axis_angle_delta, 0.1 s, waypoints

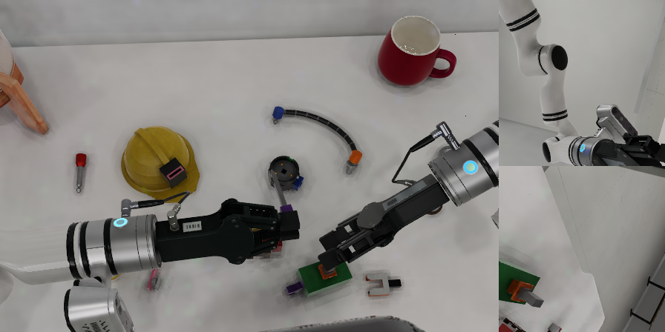R 266 -95 177, -28 86 -42, -56 21 80, 53. L 279 -43 237, 1 -100 1, -24 -1 -97, 12. Camera 98 21 775, 43 -5 -90, -12 -99 0

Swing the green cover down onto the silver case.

right position: 0.4 -0.2 -0.9; rotation: -0.38 -0.77 0.52 5.7; gripper: 5.3
left position: 0.0 0.0 0.0; rotation: -0.61 0.54 0.58 0.4; gripper: 0.0
